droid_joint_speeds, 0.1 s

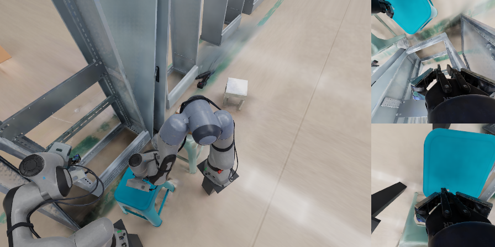R joints 57 10 9 -145 -6 156 121, 183 44 39, 2 2 -100, 75 66 2, 4. L joints -2 -59 -12 -159 -6 125 -5, 350 310 364, 42 1 -91, 3 100 3, 26. Camera -227 20 1208, 44 -31 -84, -58 -82 0

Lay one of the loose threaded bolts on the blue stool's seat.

[-0.04, 0.01, 0.04, 0.01, -0.05, 0.00, 0.03, 1.00, -0.01, 0.00, 0.00, 0.00, 0.01, 0.00, -0.02, 0.70]
